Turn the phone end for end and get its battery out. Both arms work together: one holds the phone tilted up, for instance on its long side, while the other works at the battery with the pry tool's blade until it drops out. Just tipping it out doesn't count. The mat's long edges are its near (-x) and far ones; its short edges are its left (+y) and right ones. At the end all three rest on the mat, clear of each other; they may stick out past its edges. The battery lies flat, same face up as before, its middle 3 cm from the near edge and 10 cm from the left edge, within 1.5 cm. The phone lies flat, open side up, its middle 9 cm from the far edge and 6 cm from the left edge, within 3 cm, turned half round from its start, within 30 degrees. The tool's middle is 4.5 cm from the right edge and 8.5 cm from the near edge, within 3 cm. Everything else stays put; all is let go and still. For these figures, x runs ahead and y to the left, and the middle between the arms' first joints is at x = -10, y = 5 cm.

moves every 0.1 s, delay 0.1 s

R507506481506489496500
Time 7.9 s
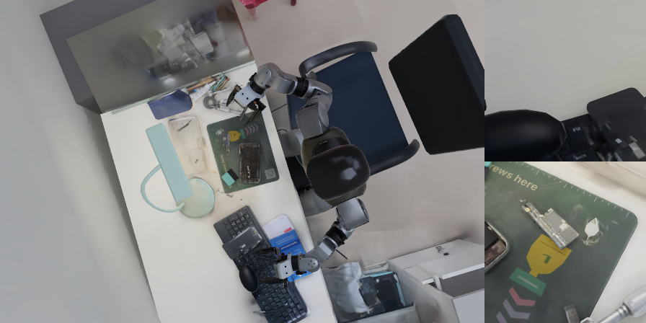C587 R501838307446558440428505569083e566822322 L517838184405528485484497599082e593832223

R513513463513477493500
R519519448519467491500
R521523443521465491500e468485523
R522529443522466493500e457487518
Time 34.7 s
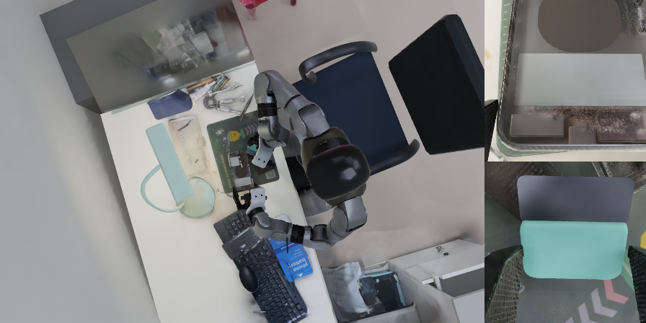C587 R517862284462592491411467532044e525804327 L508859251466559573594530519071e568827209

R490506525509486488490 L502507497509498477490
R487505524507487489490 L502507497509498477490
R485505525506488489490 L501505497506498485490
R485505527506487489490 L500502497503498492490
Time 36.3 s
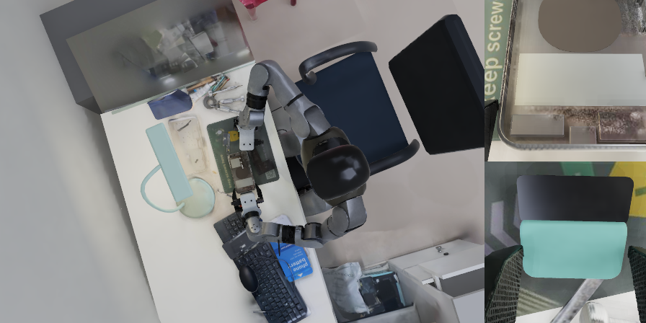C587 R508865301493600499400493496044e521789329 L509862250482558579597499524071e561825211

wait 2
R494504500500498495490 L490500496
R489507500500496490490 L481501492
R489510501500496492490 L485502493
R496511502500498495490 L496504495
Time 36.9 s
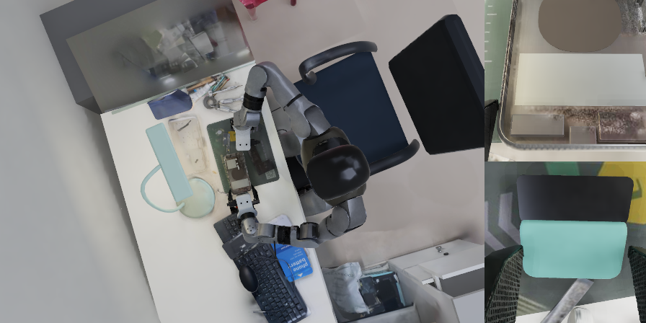C587 R505866301499600499400499494044e520789328 L504861249481558579597500523071e559823211

R500507501500499498514 L501503498
R500503499500500500511 L501502499
R500501499500500500508
hold
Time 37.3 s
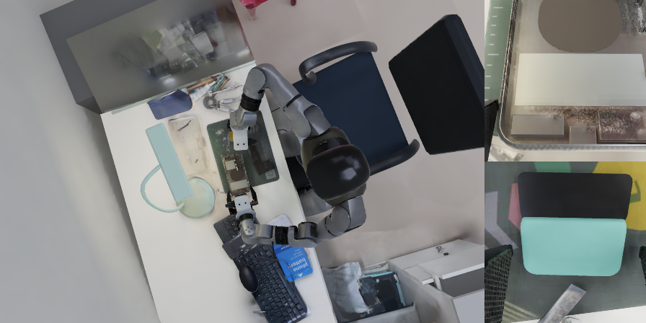C587 R505869301502600499400501493054e520790327 L504862248482558579597499523071e557823212

hold
hold
R502488495499498500500
R504475491498497500500
R511472479495492499500
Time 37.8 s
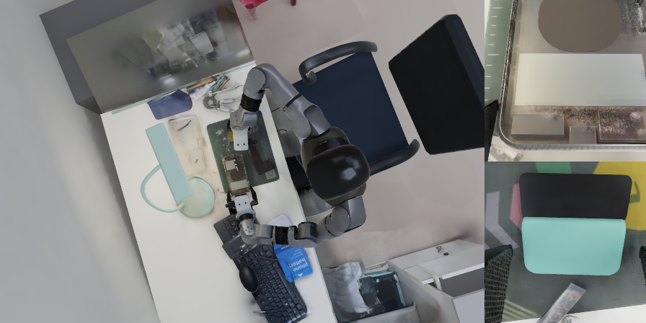C587 R505867301501600499400501492054e519790327 L504862248482558579597499523071e557823212

R518478468493488497500
R526485455491483496496
R529488448490480497500
R531489447490479497495
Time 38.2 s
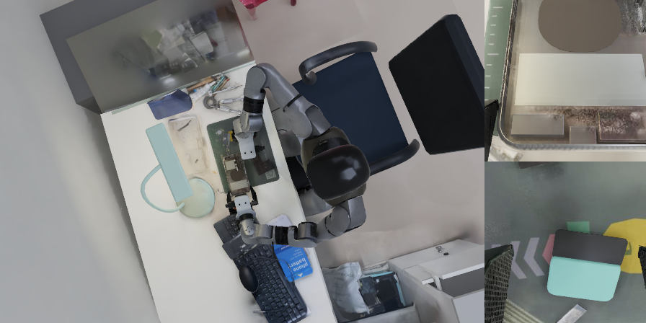C587 R512859286505599489404502473051e517788325 L504862248482558579597499523071e557823212

R528490450490480497500
R517493470494488498500e492516486
R508497487498495499500e498510495
R499498498
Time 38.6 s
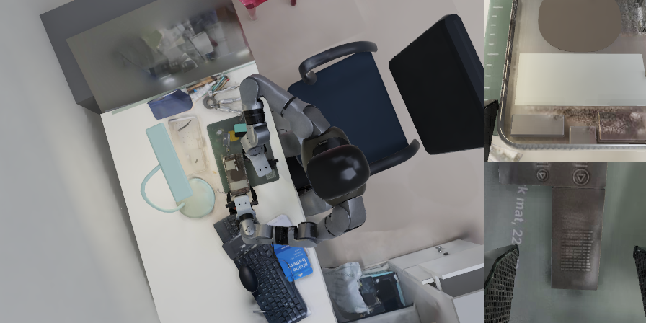C587 R519857274511598482409503458049e514793320 L504862248482558579597499523071e557823212

R498497497
R500498498
R500498498
R500499498
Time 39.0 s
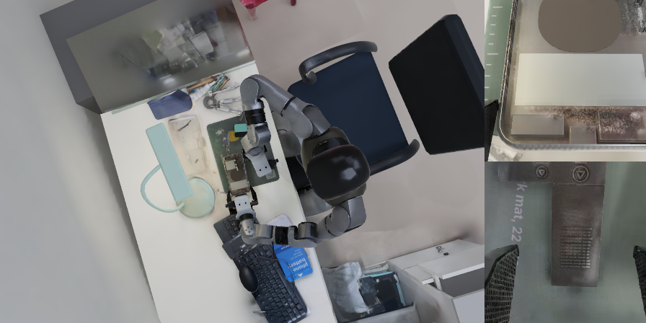C587 R519857274510598483409502458049e514794320 L504862248482558579597499523071e557823212

hold
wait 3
R501514499
R501528497500502500500
R501534498
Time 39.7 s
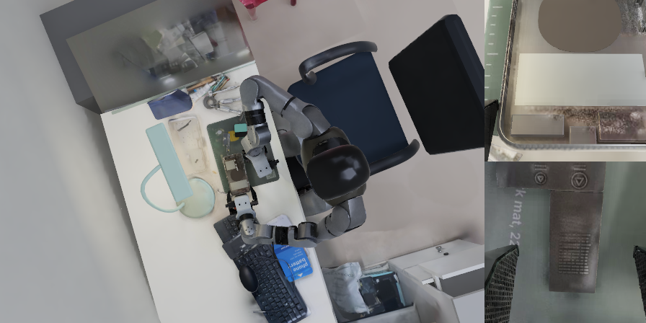C587 R520860273511598482410502457049e514796319 L504862248482558579597499523071e557823212

R499531501
R499522502
R500516502
R500509502
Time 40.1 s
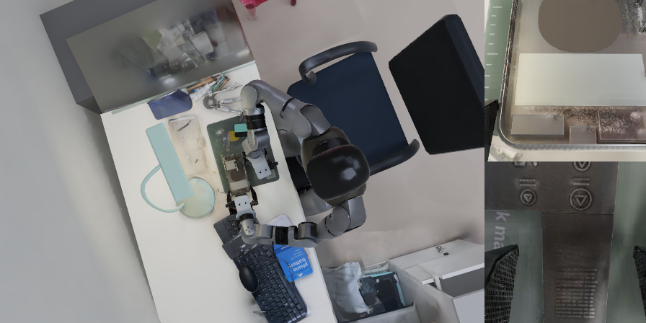C587 R519868272510598482409501458049e515801317 L504862248482558579597499523071e557823212

R500505503
R501502502
R502502502
R502502502
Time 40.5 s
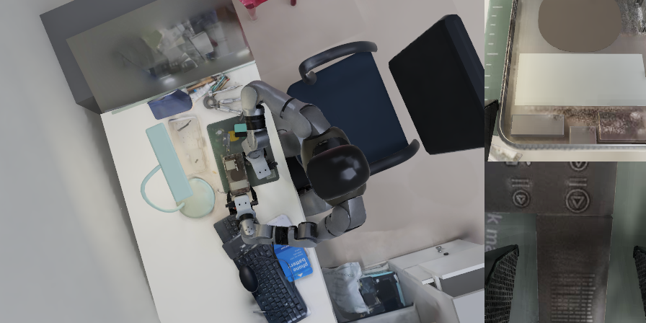C587 R519869273510598482409501458049e515802317 L504862248482558579597499523071e557823212

R502502502
R501501502
hold
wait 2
R501500501500500500469
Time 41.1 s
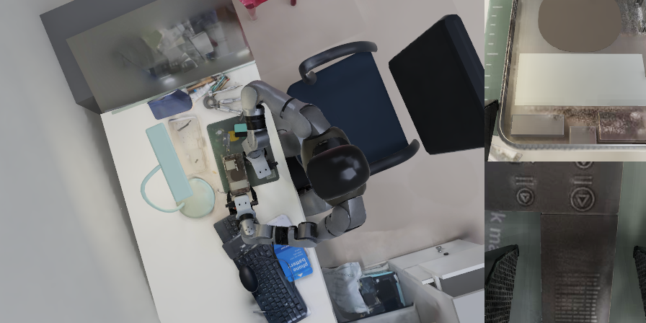C587 R519869273510598482409502458049e515802317 L504862248482558579597499523071e557823212

R500500500500500500469
R500500500500500500481
R501500500500500500487
R501500500500500500487
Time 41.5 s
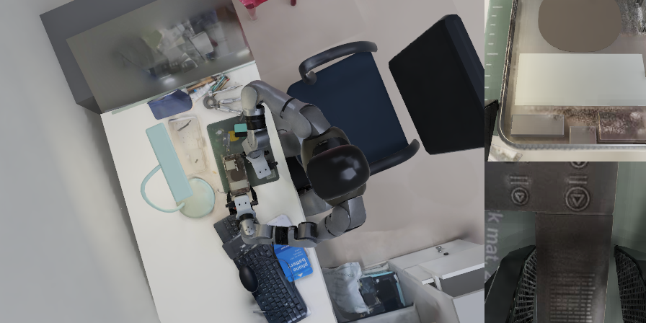C587 R519869273509598482409501459031e515801317 L504862248482558579597499523071e557823212

R501500500500500500487
R504494503
R507489506
R509491507499501500490
R510497505
R506503502
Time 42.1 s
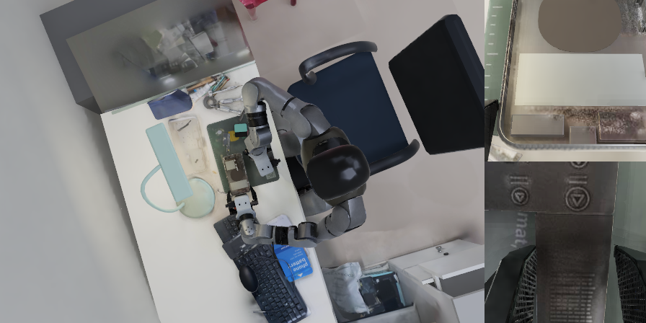C587 R522867276510598483409502459031e516800319 L504862248482558579597499523071e557823212

R502506500
R499505499500500501514
R499503499500500500514
R499501499500500500511
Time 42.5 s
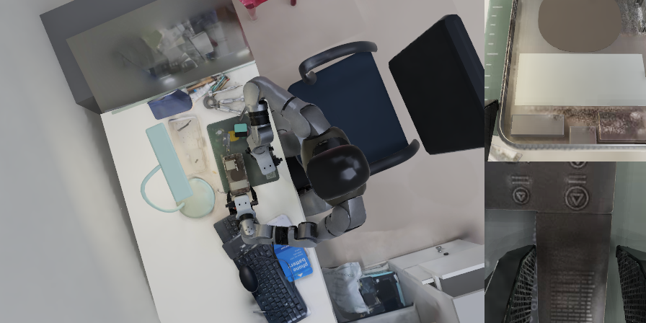C587 R523869276510598482409502460038e517801320 L504862248482558579597499523071e557823212

hold
hold
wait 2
R498484502 L508505503498500500490
R497467505499501501500 L516510506496500500490
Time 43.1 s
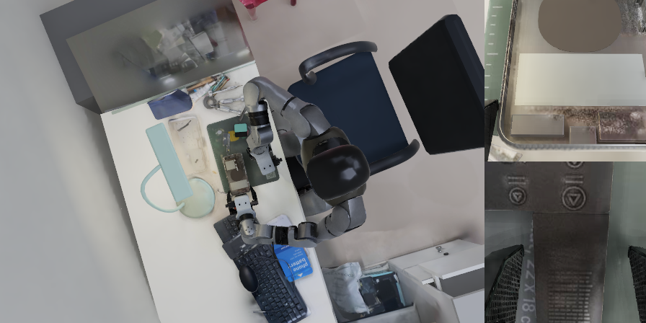C587 R523869276509598482408501460044e517800321 L505862249482558579597498523071e558823212

R494460519499505500500 L517512507496501500490
R492464529498508499500 L513510506496501501490
R486470543497512498500 L507510503499501501490
R485473547495513498500 L503511502501501501490
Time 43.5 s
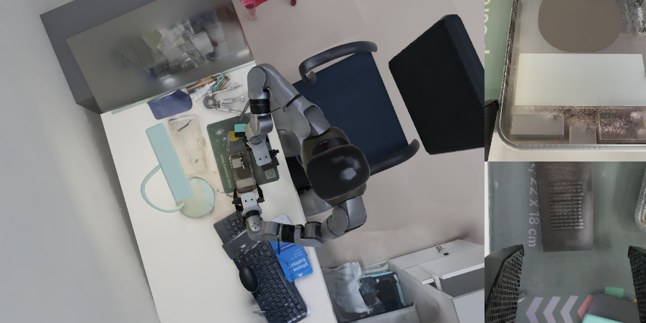C587 R519857286506598483405500467044e521787328 L510866251482560578597498523071e562825212

R481475549494513499500 L500508500
R480476545493513499500 L499504500
R479477546494513499500
R480478551495514499500
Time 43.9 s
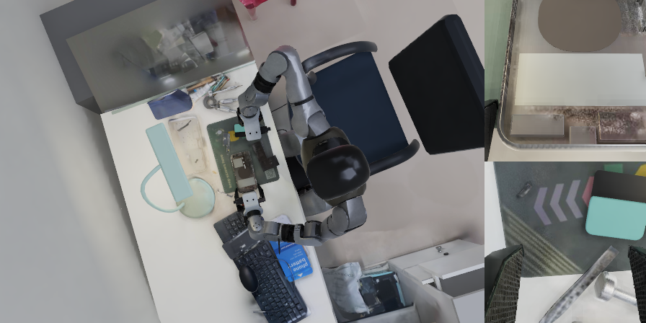C587 R513848304505597478401501483044e532768333 L511868251482559579597499522071e562826212

R486486535497510500500 L500500500500499500514
R493493518498506500500 L500500501500499500512
R499499506 L499500501500500500510
R499499505
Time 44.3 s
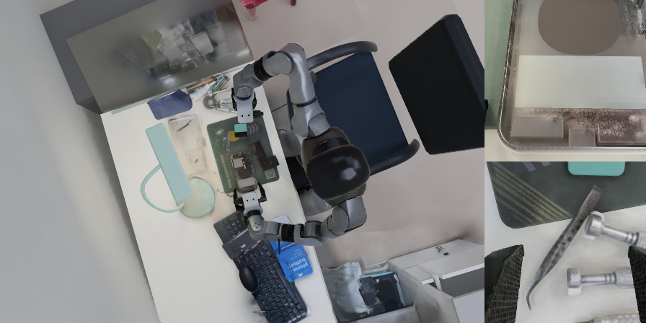C587 R509844313503596473400501492044e536764332 L511868251482559579597499523081e562826212

R499499505
R499499505
R499500505
R499500503 L503484490
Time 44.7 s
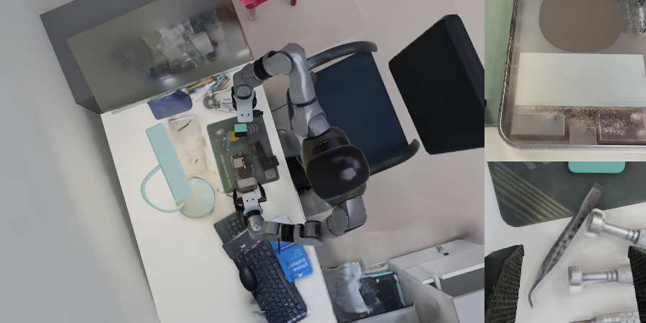C587 R509844314503596473400501493044e536764332 L511869251482559579597499523081e563826212

L507468480
L511454470
L514449470
L517447467
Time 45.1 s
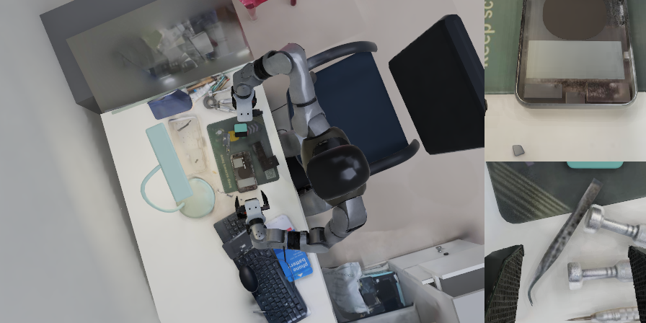C587 R508844314503596474400501494044e536764332 L514857241482561577597499523081e568823204

L518447465e520476466
L512464477e513481476
L506481492
L501493504503500500500
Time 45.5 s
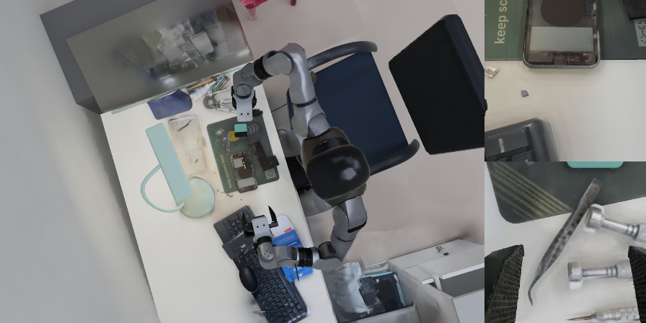C587 R508844314503596474400501494044e536764332 L518845232482561577597499523081e573818196

L500497500
L500498499
L500499498
L499499498
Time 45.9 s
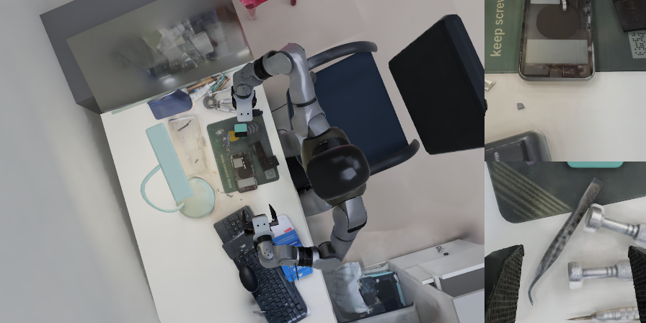C587 R508844314503596474400501494044e536764332 L518843233482559579597499523081e573818196

hold
hold
hold
hold
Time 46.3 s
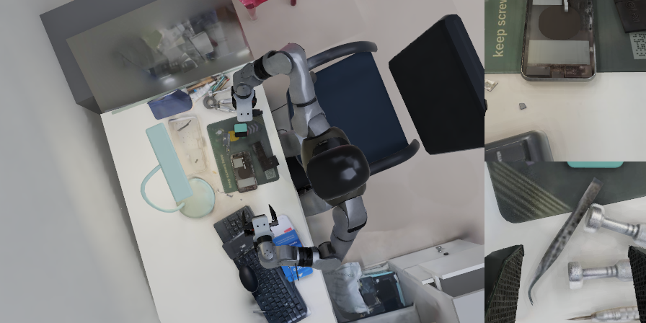C587 R508844315503596474400501494044e536764332 L518843233482559579597499523081e573818196

hold
hold
hold
hold
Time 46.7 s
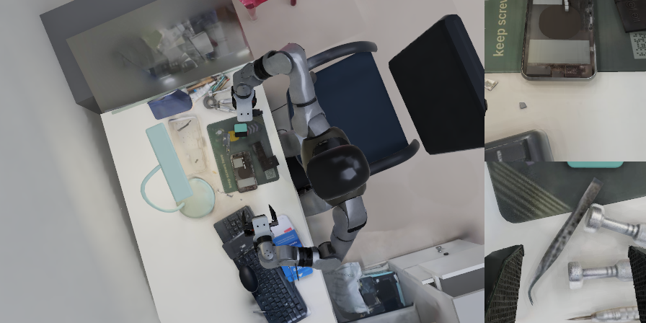C587 R508844315503596474400501494044e536764332 L518843233482559579597499523081e573818196

hold
hold
hold
hold
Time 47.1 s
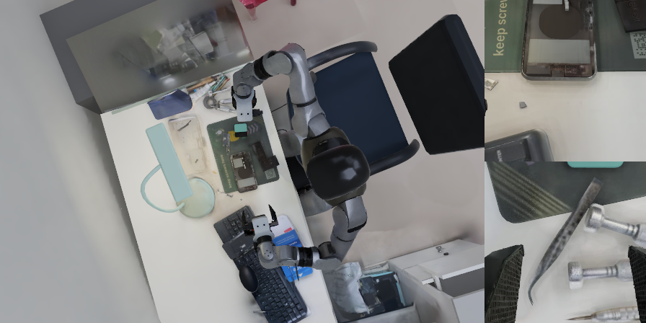C587 R508844315503596474400501494044e536764332 L518843232482559579597499523081e573818196

done
